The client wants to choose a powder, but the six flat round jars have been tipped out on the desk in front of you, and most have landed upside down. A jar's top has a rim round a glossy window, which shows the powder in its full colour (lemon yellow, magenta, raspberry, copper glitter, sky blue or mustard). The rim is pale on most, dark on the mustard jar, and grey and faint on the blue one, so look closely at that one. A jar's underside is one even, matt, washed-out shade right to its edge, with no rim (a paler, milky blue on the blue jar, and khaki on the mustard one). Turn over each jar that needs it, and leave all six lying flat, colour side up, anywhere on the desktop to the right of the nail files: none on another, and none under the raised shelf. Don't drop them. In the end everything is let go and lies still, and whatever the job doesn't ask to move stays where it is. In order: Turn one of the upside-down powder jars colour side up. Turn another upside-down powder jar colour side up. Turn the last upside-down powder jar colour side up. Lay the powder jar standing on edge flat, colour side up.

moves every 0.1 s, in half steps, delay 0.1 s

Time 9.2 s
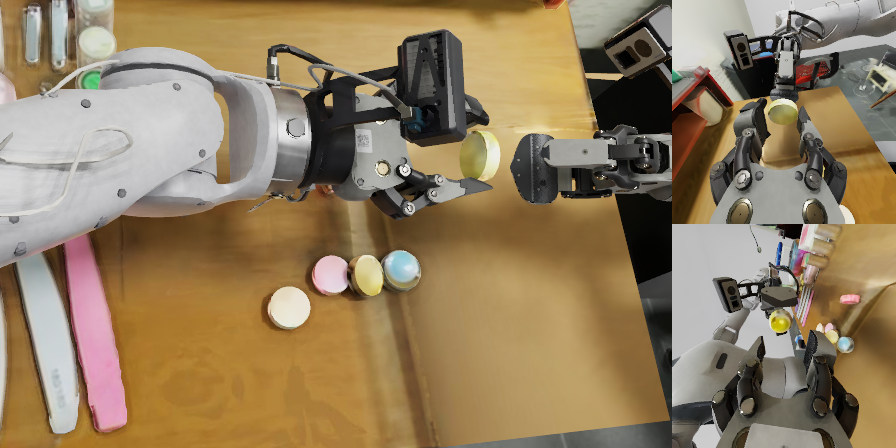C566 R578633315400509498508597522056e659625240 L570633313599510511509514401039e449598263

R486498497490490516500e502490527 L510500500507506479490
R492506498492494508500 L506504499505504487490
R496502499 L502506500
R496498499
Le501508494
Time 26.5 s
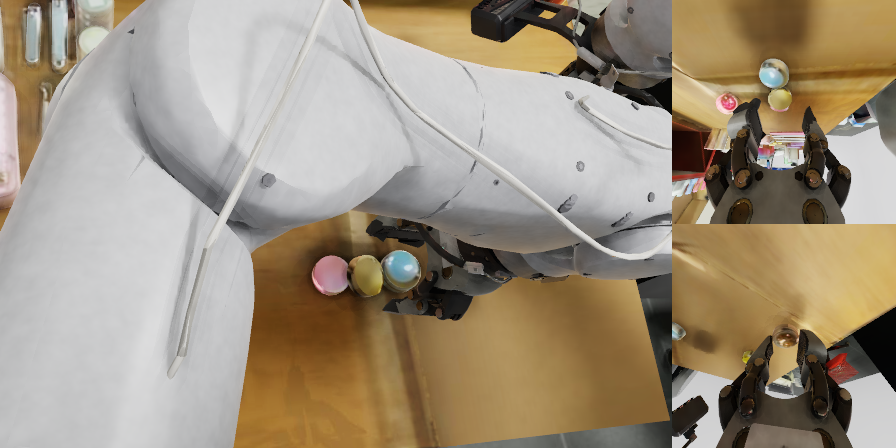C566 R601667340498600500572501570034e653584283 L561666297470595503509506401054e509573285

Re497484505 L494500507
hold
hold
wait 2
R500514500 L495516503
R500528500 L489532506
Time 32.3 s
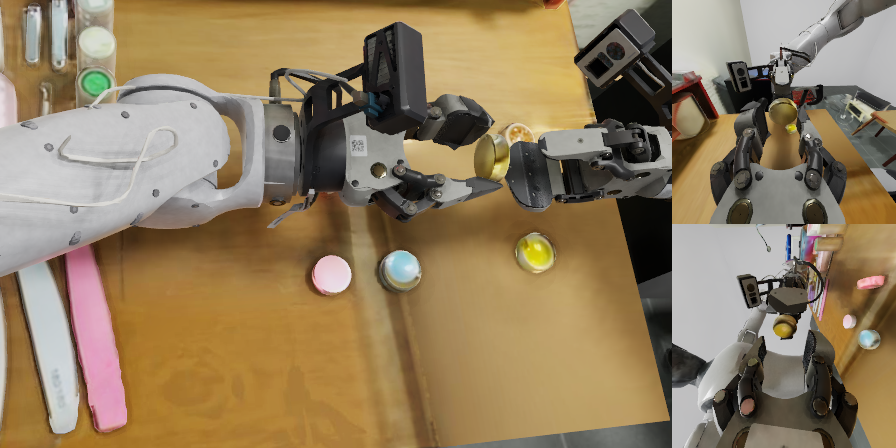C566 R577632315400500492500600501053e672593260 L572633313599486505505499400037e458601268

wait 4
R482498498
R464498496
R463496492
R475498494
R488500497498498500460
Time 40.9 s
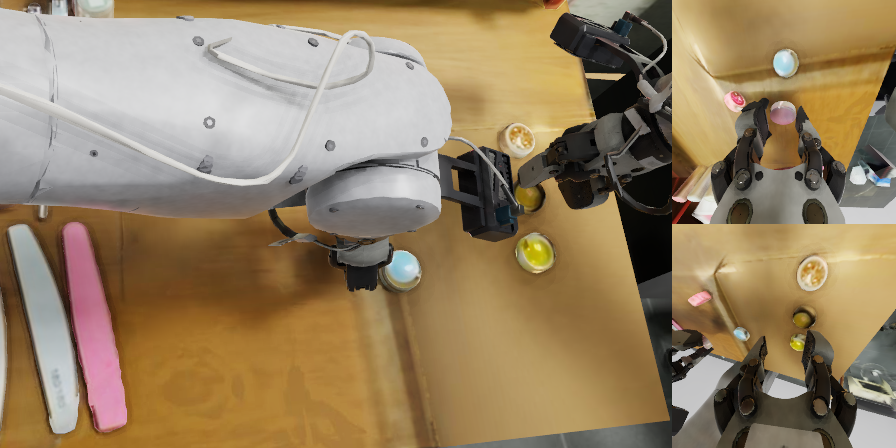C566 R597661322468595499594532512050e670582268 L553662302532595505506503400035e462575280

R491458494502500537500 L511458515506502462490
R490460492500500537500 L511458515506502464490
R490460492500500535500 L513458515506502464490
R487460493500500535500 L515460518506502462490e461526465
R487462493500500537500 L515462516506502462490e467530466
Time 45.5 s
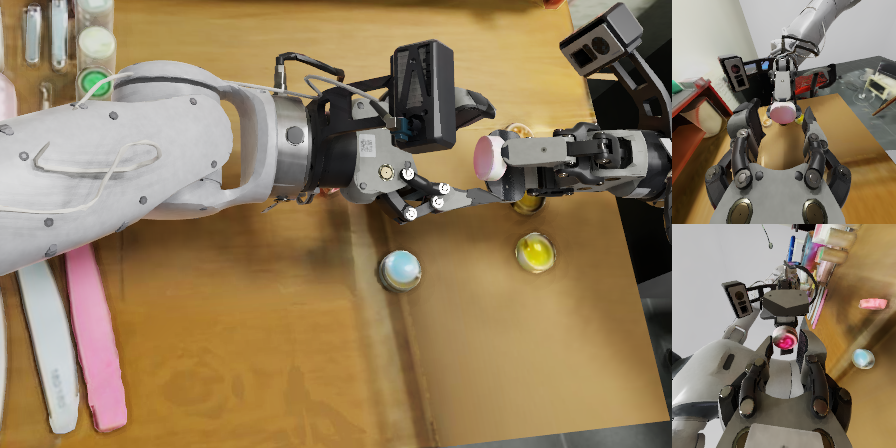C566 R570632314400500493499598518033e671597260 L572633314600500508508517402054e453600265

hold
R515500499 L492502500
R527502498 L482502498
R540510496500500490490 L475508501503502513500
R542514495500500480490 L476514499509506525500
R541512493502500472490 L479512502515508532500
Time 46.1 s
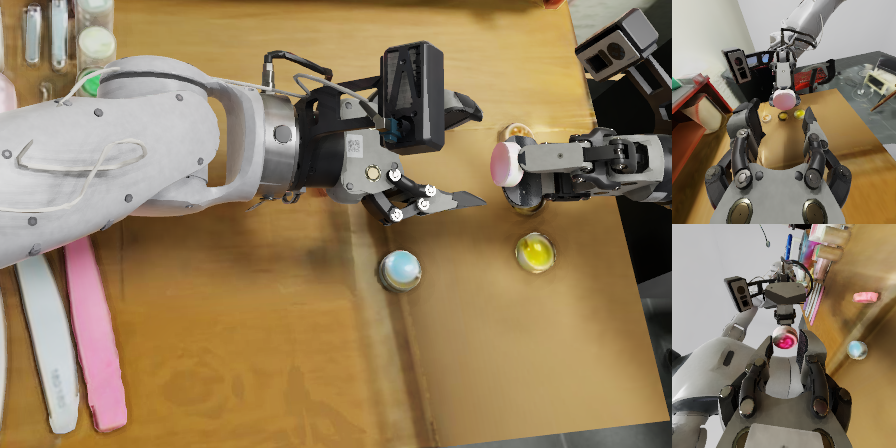C566 R575634314400504493503598518033e673595258 L569635313600505506505519402055e451598264

R539512490503500470490 L479514502515508534500
R538512488503500470490 L481514502515508534500
R538514488503500470490 L483516502517510536500
R536516485502500472490 L485516501517510536500
R536516485502502472490 L487514503517510536500e500476510
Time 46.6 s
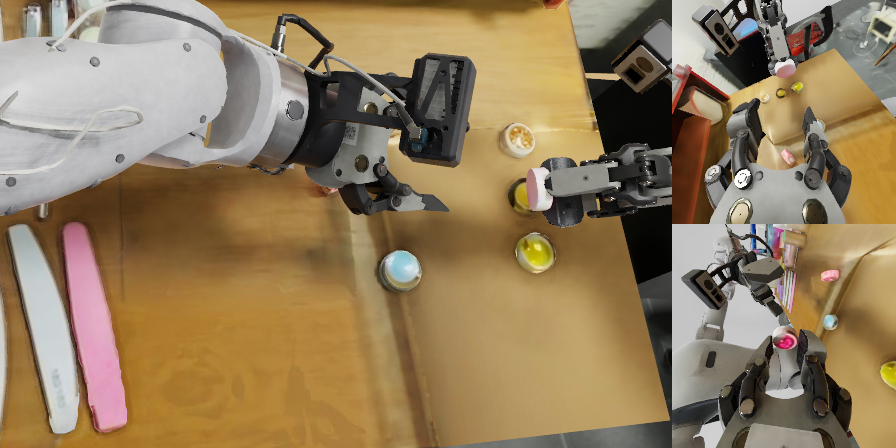C566 R585638311405531492529594520033e678587252 L565639313594535501490531405055e448589267

R534518485503502470490 L487518503515510536500e504480511
R532518485503500470490 L491514504515508534500
R531518482503500470490 L491516502517510534500
R531518482502500472490 L492518500517510534500
R531520482504500472490 L491518502517510534500
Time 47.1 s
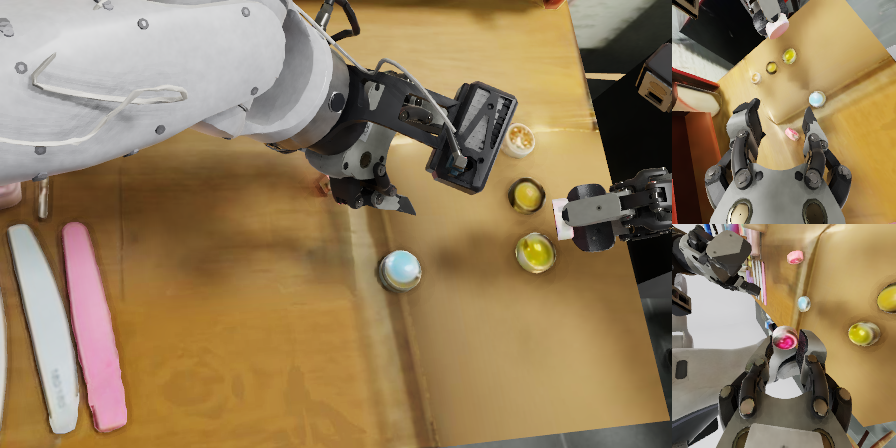C566 R592643307415553493551584521033e681582247 L562644314579561501473536411055e450583270

R531522482503500470490 L494518501515510536500
R529522482503500470490 L493518503515510536500
R527520481502498472490 L494518501515510534500
R527522481502500472490 L494520501515510534500
R527524481503500470490 L494520501515510536500e548458531
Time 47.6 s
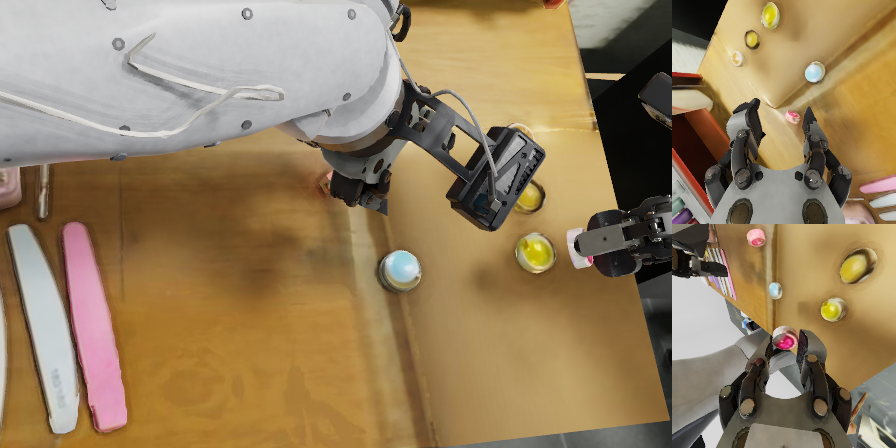C566 R600650303434575495573565523033e683579243 L559651315553584506452536420055e458576277

R525524479503500470490 L495520503515510536500e557454531
R523524479502498472490 L492520507517510536500
R523526479500498471490 L490520506515510536500
R523528480500500471490 L493520503515510536500
R516530481502500472490 L492520507515510536500
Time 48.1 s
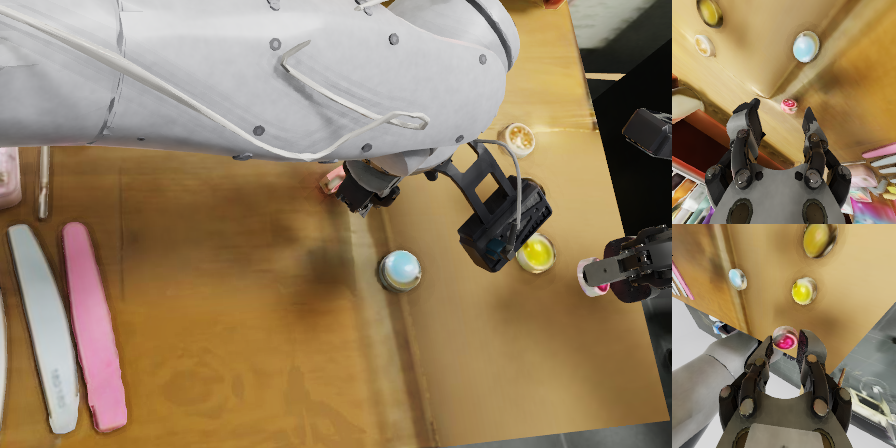C566 R607657298457590497588542524033e683579242 L557656316525596515435528429055e471568284

R515528481502498474490 L495520503513510536500e576466517
R505518485500498484490 L497512503509506523500e557466511
R503516488499498485490 L494510507510506521500
R506518491500498482490 L490512510511504523500
R502518490500498482490 L495512503509506523500
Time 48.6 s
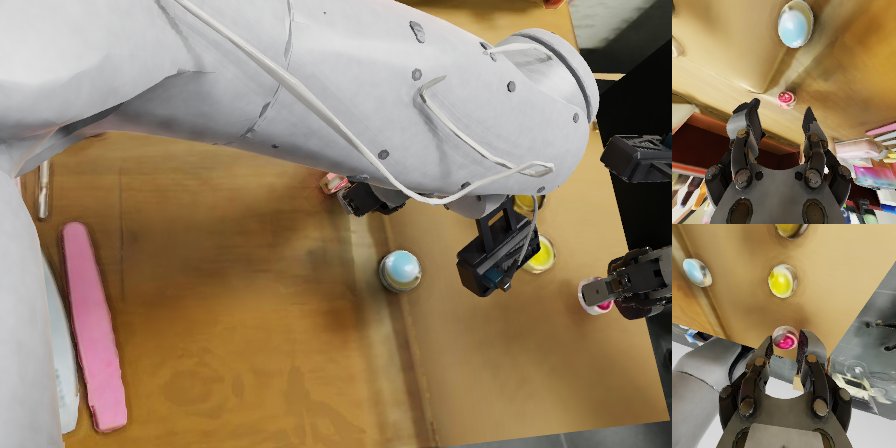C566 R611663296476597499594524524033e682580245 L555660317502597524425517436055e486563287

R499508494500500490490 L498508502505504513500e539480500
R497506495500500490490e494518511 L497508503505502513500e546476498
R503510497501500486490e490520516 L492508508510504521500
R496514491500498484490 L494510507509506523500
R498510491499498487490 L497506503507504516500
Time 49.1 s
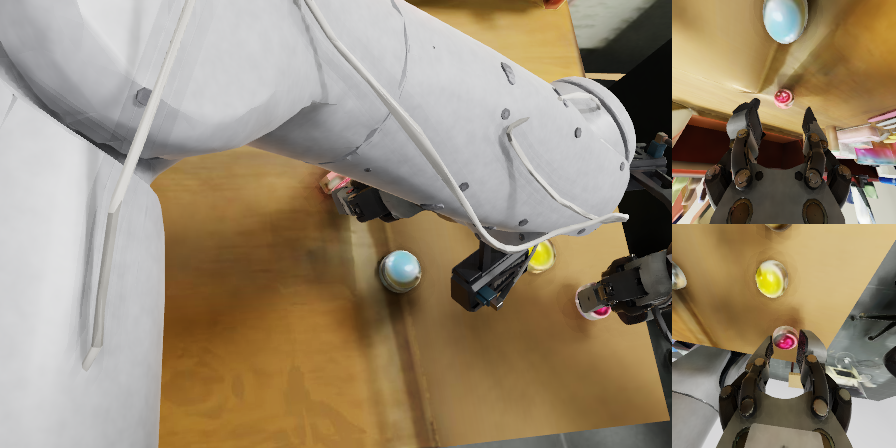C566 R612666295489599500596510524033e680584249 L554663317488595530421509440055e498560287

R493506496501498488490 L497506503507504516500
R498508500502500484490 L495510505509506523500
R495506497500498490490 L497508503507504516500e541498493
R495502497 L498504500
L495498503
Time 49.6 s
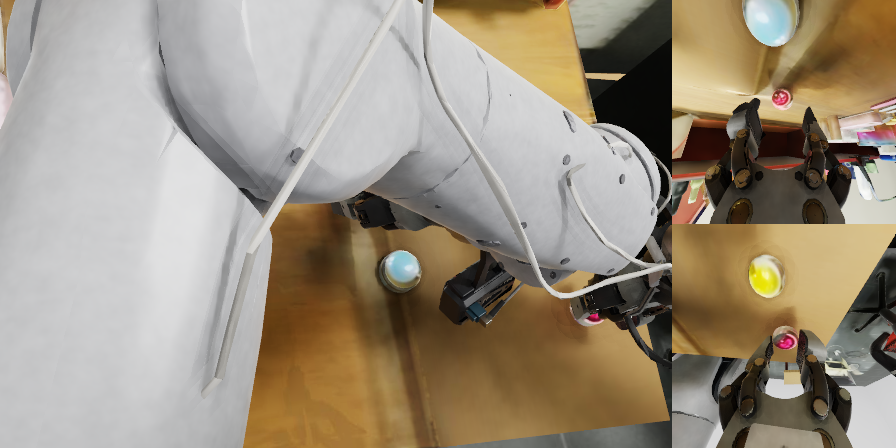C566 R612668294500600500597500525033e678586254 L554664318476590536418501443055e507561286

hold
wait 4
R500514500 L494518511
R500528500 L489536520
R500534498 L487542520
R500532498 L489540514
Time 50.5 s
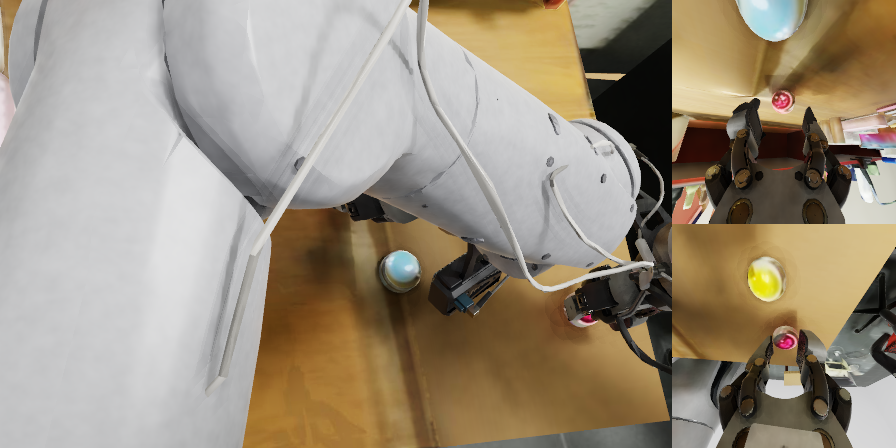C566 R612671294500600501597500525033e677587255 L552668321476590537418501443055e508563286

R500524498 L492530508
R502518498 L495520503
R502510498498500500521 L500510502498500500460
R502504500498500500521 L502504500500500500460
R500502500500500500518 L502502500500500500460
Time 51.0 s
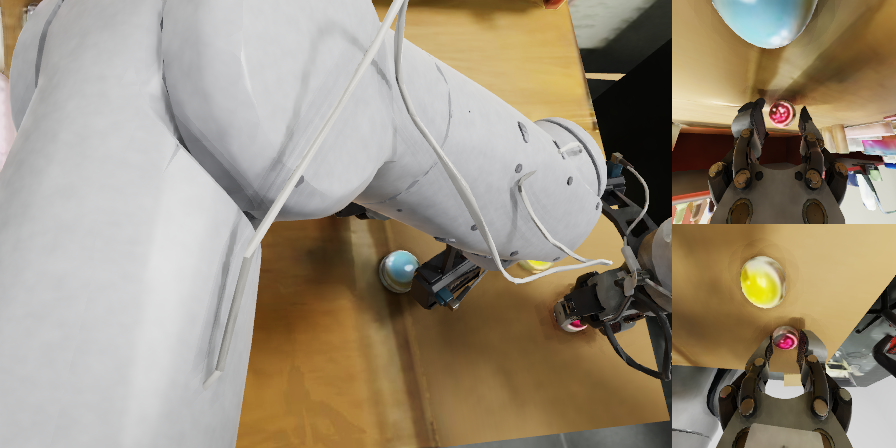C566 R612675294500600500597500525041e676589255 L551673323476590536418501442040e507567286

R500502500500500500505 L502502498500502500465
L500502498500502500465
L500502498500500500465
hold
R502492500 L500496498
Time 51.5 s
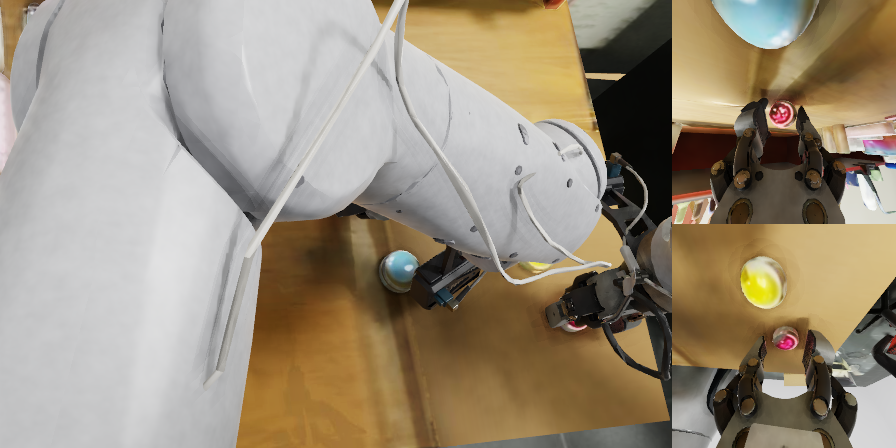C566 R612675294500600500597500525052e676589255 L551673323476590536418501443036e507567286

R502480500 L500492498
R502472500 L502488500492494490490
R503470503 L502488500486490480490
R503472503 L499486504483484474490
R503472505 L500488500480484471490
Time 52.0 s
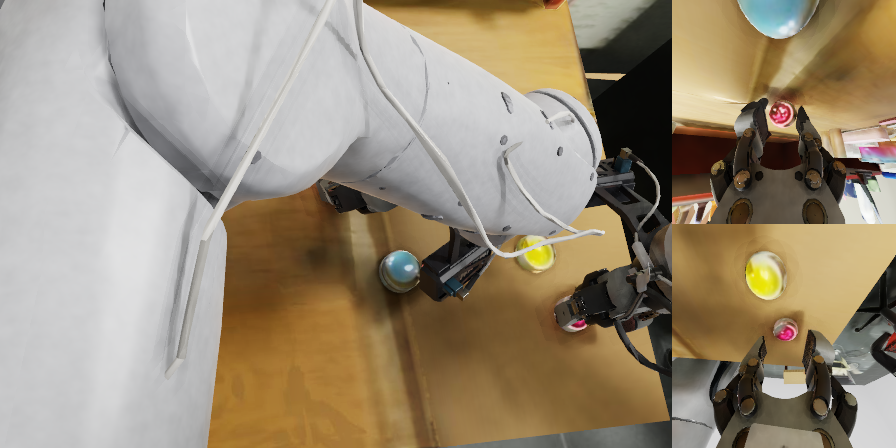C566 R612671294501600499597500526052e677587255 L551672322483594528421504438036e502565287

R503472503 L500486502480482471490e452482504
R503470503 L500486502480482471490e455480500
R505470503 L500486502480482471490
R505472505 L495488503480482471490
R505472503 L498488502480482471490
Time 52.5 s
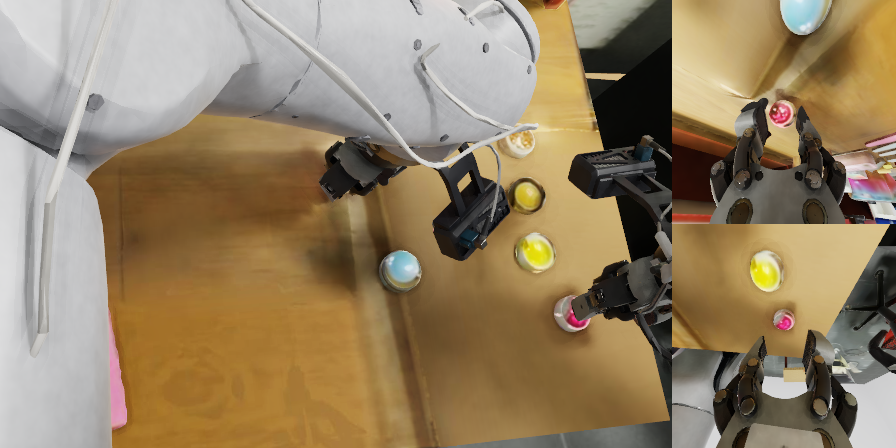C566 R613664294501600499597500525052e678585254 L552669321506599509434510426036e490563287

R503472503 L496490499478482471490
R505472503 L497490497478482469490e459500493
R505472503e505476495 L494490499480482471490e462498494
R505470503e505474495 L490492500481482473490
R507470506 L490496498480482471490
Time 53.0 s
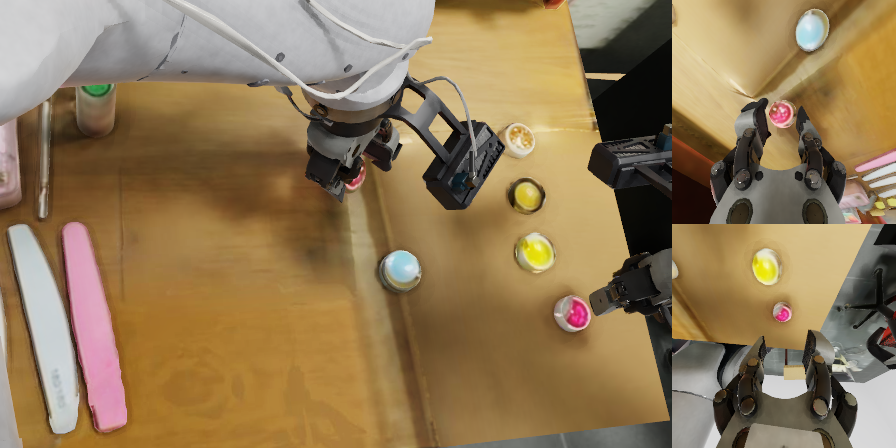C566 R614658294500600499597500525052e679582253 L552666321532594493449511414036e478565286

R507472504 L491504494478482471490
R506476501 L493506496481484475490
R503482503 L494506499487488483490e489510495
R502486502 L496506499489490485490e496506499
R502486500 L496508499487490485490
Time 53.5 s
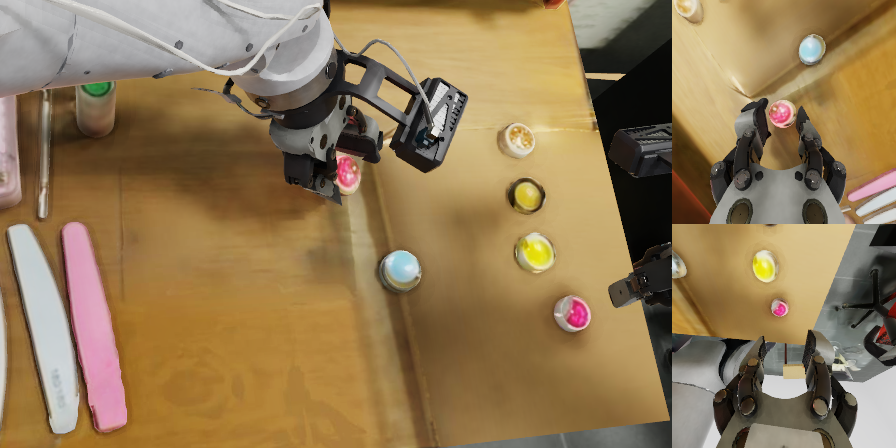C566 R615653294501600500597499525052e680579252 L551666320553583485463507407036e470570283

R504484501 L496508499485490482490
R504488501e503482497 L494508499490492488490
R502490502e502480498 L498508500490492488490
R503488503 L502508498487490483490e502516498
R503490505 L498510500492492488490e506506501
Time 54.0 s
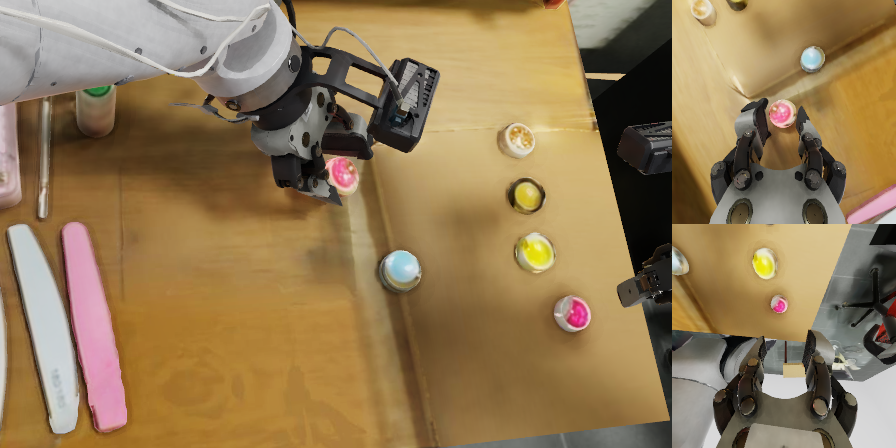C566 R615650294501600499597500525052e680576252 L551667319566573482472501404036e468574282

R502494500 L494510501
hold
hold
hold
L502510500
L502522500
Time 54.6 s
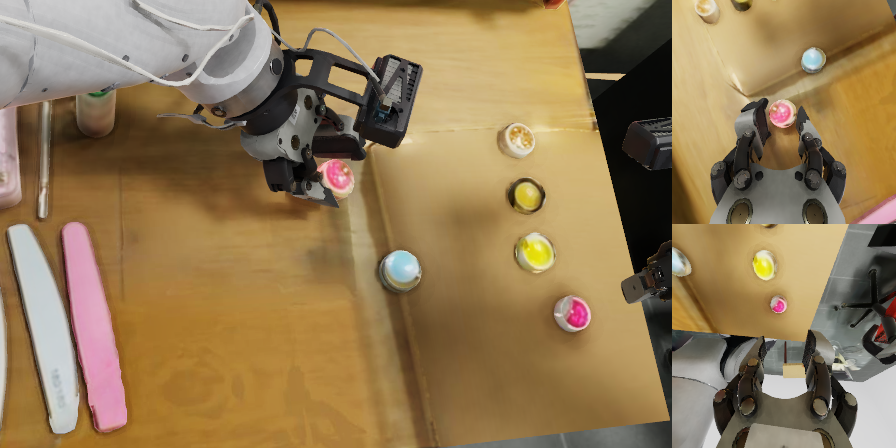C566 R616649295501600500597499525052e680576251 L550668320569570482474500403036e469575283

L501528496
L499526496
L500520498
L500514498e517498506
L500510498e517492506
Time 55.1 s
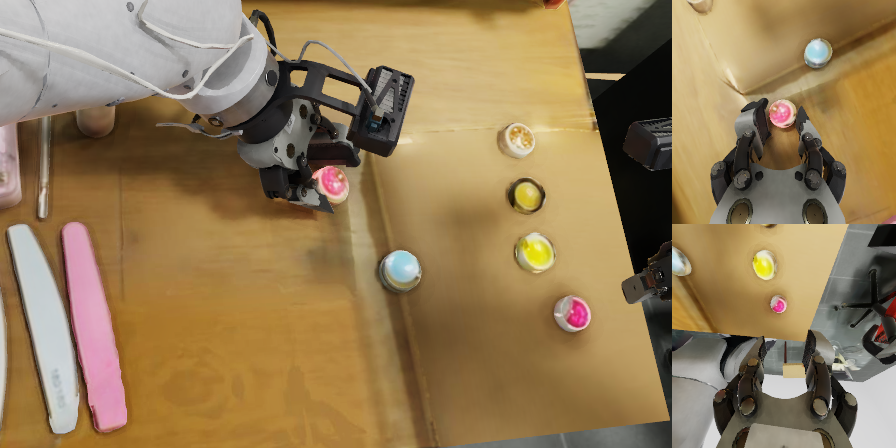C566 R616649294500600500597500525052e681576251 L550673319569570482474500403036e471578283

L498506500
L498502502500500502520
L498502502500500500520
L498502500500500500517
hold
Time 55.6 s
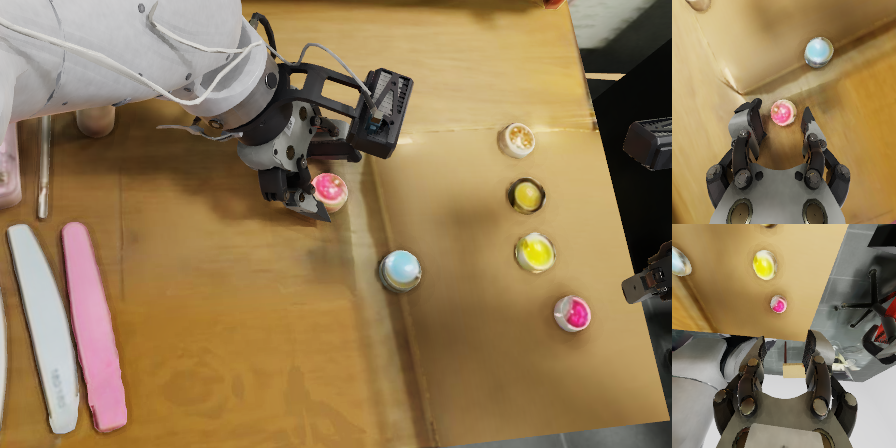C566 R616649295500600500597500525052e681576251 L550674320569570482474500403052e473577284

hold
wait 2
L496488501
L491474502
L486450507
L482436506
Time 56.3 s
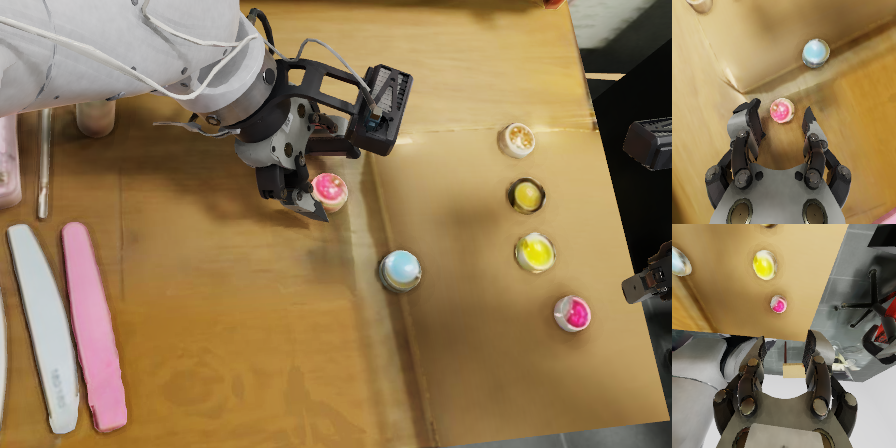C566 R616649295500600500597500525052e681576251 L549671319569570481474500403054e471574283

L482426508
L482424508
L484436509e489448495
L488448508e497454497
L491474504
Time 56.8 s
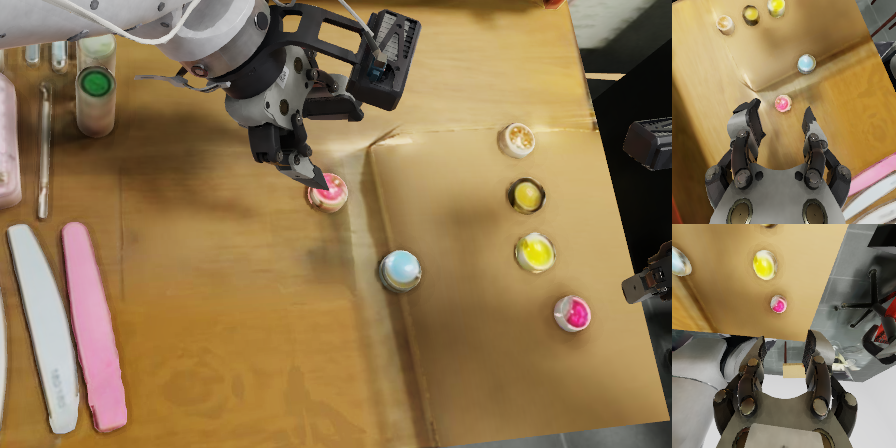C566 R616649295500600500597500525052e681576251 L545656321569570482474500403054e466564282

L498488502
hold
hold
hold
hold
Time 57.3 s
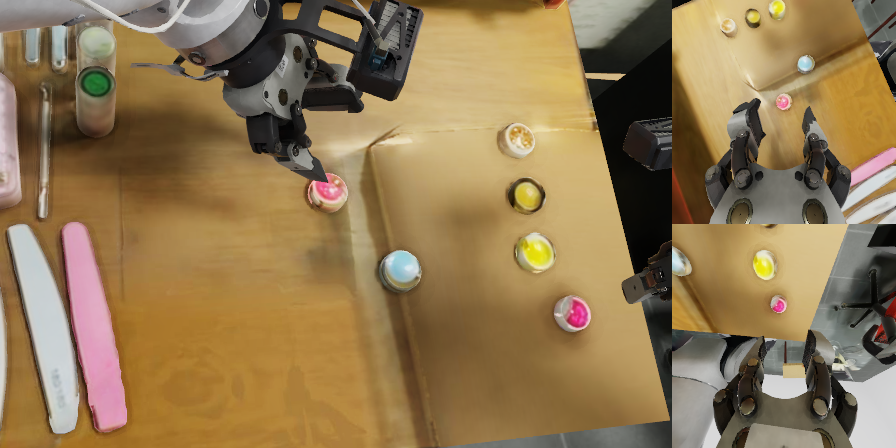C566 R616649295500600500597500525052e681576251 L544653321569570482474500403054e466560282

hold
hold
hold
hold
hold
